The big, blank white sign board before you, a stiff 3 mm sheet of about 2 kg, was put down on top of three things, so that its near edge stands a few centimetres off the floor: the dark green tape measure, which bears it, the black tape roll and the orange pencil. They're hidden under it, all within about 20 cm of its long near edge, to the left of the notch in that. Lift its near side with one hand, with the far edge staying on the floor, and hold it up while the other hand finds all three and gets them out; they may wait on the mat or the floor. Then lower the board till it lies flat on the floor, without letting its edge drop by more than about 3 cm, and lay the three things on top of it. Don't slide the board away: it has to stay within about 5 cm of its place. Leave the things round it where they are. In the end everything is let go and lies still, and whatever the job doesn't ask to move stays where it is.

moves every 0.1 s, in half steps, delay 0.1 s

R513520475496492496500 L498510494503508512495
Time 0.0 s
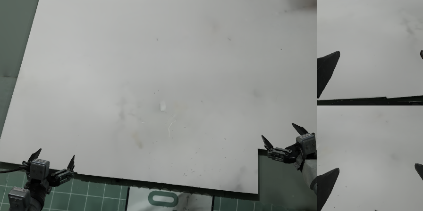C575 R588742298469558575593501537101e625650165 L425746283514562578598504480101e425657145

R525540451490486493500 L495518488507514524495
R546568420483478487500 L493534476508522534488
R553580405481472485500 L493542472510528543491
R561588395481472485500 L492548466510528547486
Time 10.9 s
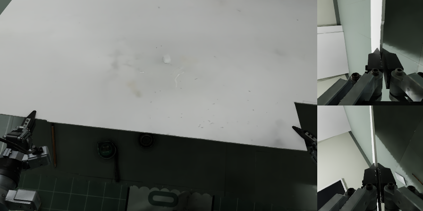C575 R584703291438531572494590456003e642612176 L423697301511546588495589455004e405635148

hold
L500502498500500500527
L500502498500500500527
L500502498500500500522
R498494502 L496506498498500500507
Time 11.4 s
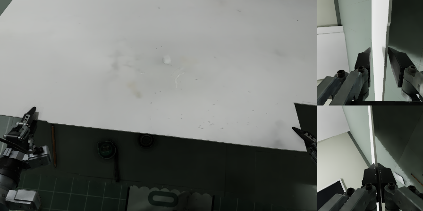C575 R584704290438532571495589455004e642612176 L424696301511545589495589455029e405635148

R498494502 L496506498
R498494502 L496504498
R498496502
R498496502
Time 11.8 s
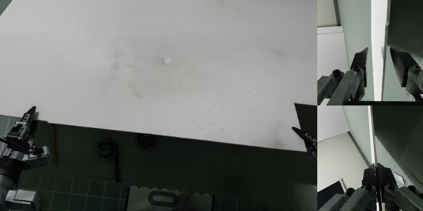C575 R584704290438532571495589455004e642612176 L424697301511546588495589455030e407633146

R498496502 L495488472
L493474446
L492488425494498498508
L490512417488496493508
L496556430481496487512
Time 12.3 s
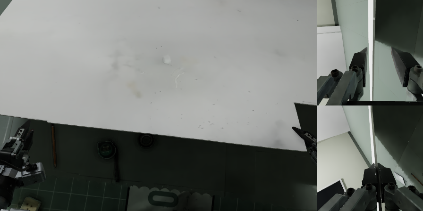C575 R584703290438532571495589455004e642612176 L422696287511549586498587451036e414627140

L501590444473496485508
L514614469467494480513
L525618489465492478510
L540620506463494478517
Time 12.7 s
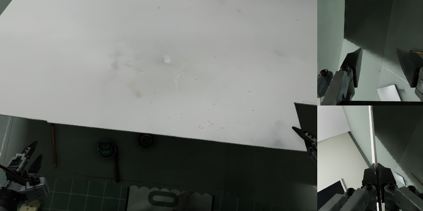C575 R584703290438532571495589455003e642612176 L424717279516566574512573433050e409627144

L542624510463496476512
L543624514463496476518
L537628512461494478512
L541628514461494478518
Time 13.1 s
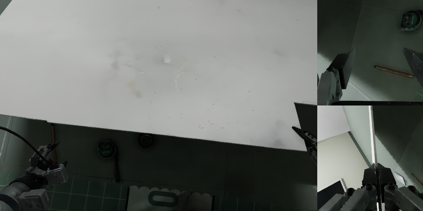C575 R584703290438532571495589455003e642612176 L433743281526580554526548416070e395640163

L537628514461494478512
L535626516463494478517
L533622518465494478512
L529606516469494482514
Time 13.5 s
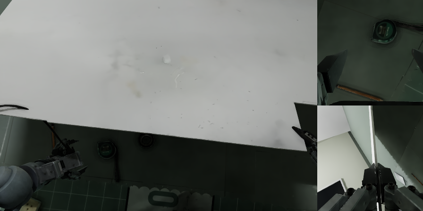C575 R584703290438532571495589455003e642612176 L442768283539587531535518408090e393658181

L523590515475494485509
L515566513481494489508
L510550509484496491505
L504526506492498496500
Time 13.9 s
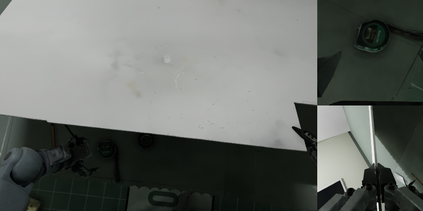C575 R584703290438532571495589455003e642612176 L446782285546587519538500408100e399671191

L500510502
hold
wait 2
L510514507500512500500
L517528515500524500500
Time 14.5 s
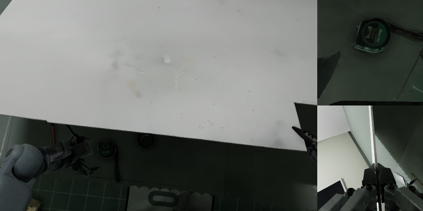C575 R584703290438532571495589455003e642612176 L448785286547587516533499405101e401676197

L525544519500522500500
L525554519500518500500
L526552509500510500500
L518542507
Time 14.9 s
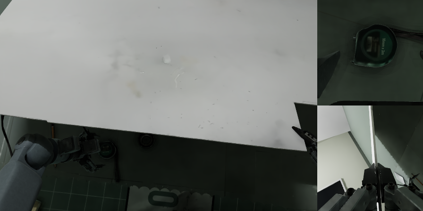C575 R584703291438532571495589455003e642612176 L453794289549587511522500403101e405680204

L512532501
L512522503
L504512502500500500460
L502502502500500500460
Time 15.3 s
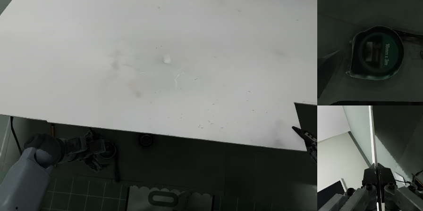C575 R584703291438532571495589455003e642612176 L455799289549587511522500402092e408683206

L498500502500500500460
L498500500500500500460
L498500498500500500460
L500500498500500500460
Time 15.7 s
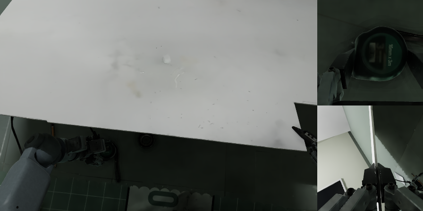C575 R584703290438532571495589455003e642612176 L455799290549587511522500403063e407683206

L498472496500500500460
L496446494
L477436475
L463442450
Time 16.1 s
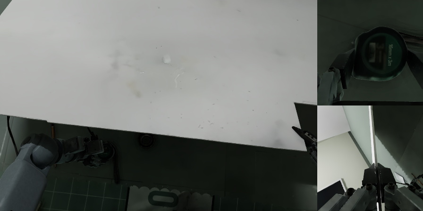C575 R584703290438532571495589455003e642612176 L453791287549586511523500403063e403678201

L442470417
L439488407
L433498398
L431498400
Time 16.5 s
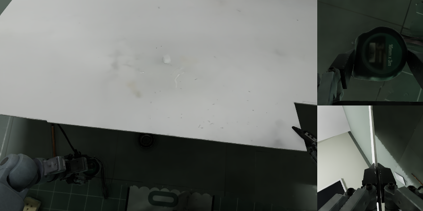C575 R584703290438532571495589455003e642612176 L440787268549586511522500403063e395666190

L438506413
L446516421
L463536448
L473550471
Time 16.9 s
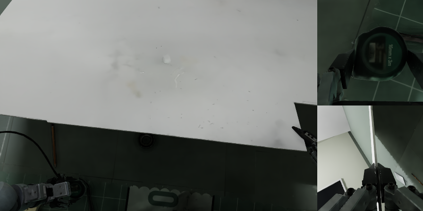C575 R584703290438532571495589455003e642612176 L429791252549587511522500402063e392660184

L492546492
L494538500
L498520506
L498506506
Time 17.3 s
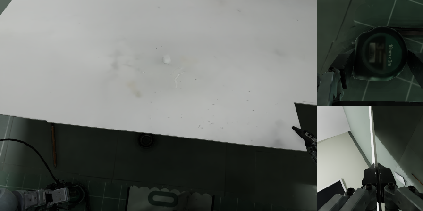C575 R584703291438532571495589455003e642612176 L428798251549587511522500402063e395664184

L500500504
L500500504
hold
hold
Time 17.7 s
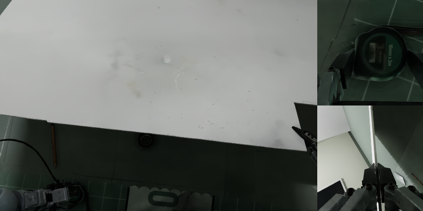C575 R584703291438532571495589455003e642612176 L428798251549587511522500403063e395664184

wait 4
L500498500500500500530
L500496500500500500530
L492468500500500500526
L484442497498500502510
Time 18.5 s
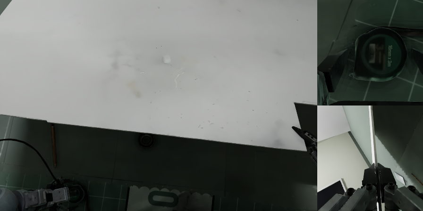C575 R584703291438532571495589455003e642612176 L428796251549586511523500403090e394662184

L507432516500496502500
L540432534500492500500
L579458556500488498500
L598484571502484498500
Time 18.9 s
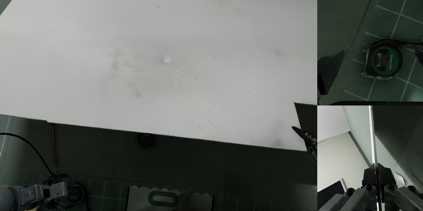C575 R584703291438532571495589455003e642612176 L432785258546588514529499404092e392658182

L616494576502482496500
L610496576500482498500
L608494582502482498500
L608494580502482498500
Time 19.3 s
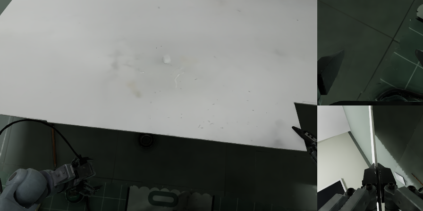C575 R584703291438532571495589455003e642612176 L454785273545587521543500410092e401670184

L604494575502484498500
L600494573502484498500
L585496562500486500500
L573496552500488500500
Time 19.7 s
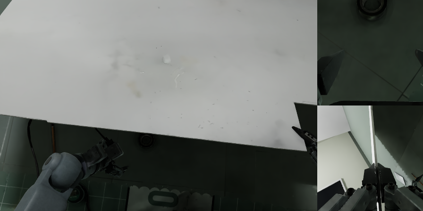C575 R584703291438532571495589455003e642612176 L474785287542587526553500415092e412683189

L552498539500492500500
L539500526500494498500
L515502513
L504502500
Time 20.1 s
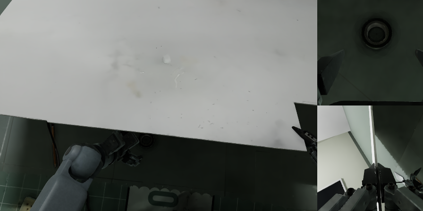C575 R584703291438532571495589455003e642612176 L482784294542586529557500418092e418688193

L496504496
L496502498
L498502498
L498502496
hold
L510520507
L519538517
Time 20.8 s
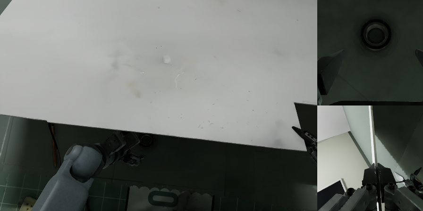C575 R584703290438532571495589455003e642612176 L482786294541587529557500418092e420690194

L529548520
L527552519
L521546515
L517538511
